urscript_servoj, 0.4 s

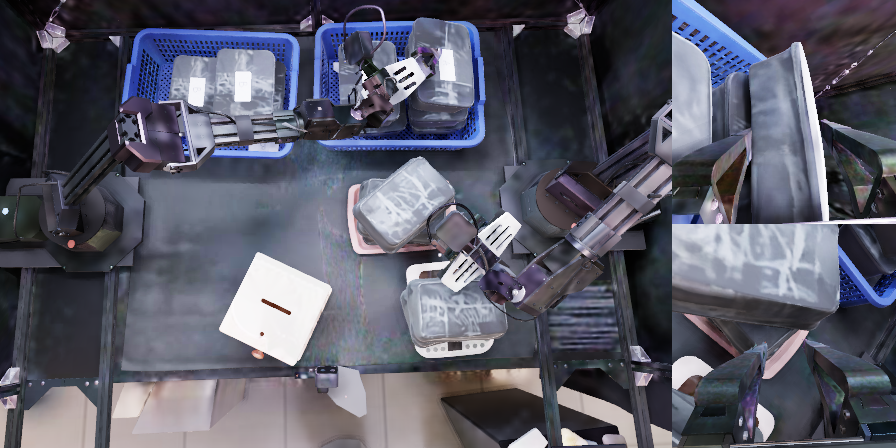R joints 46 -10 40 -39 83 99, -53 -230 138, 64 24 -73, 65 -67 35, 30. L joints 13 45 -26 84 33 -163, 265 -201 146, 71 -63 -32, -5 -50 86, 59. Camera -208 -14 952, 20 -1 -98, -3 -100 1
servoj([0.8021, -0.1791, 0.7053, -0.6887, 1.4520, 1.7215]) # right
rq_move(126) # right
servoj([0.2343, 0.7895, -0.4563, 1.4738, 0.5796, -2.8394]) # left
rq_move(4) # left

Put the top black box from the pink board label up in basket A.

servoj([0.8017, -0.1876, 0.7205, -0.6978, 1.4619, 1.7179]) # right
rq_move(127) # right
servoj([0.2496, 0.6024, -0.2276, 1.5855, 0.5608, -2.9552]) # left
rq_move(0) # left
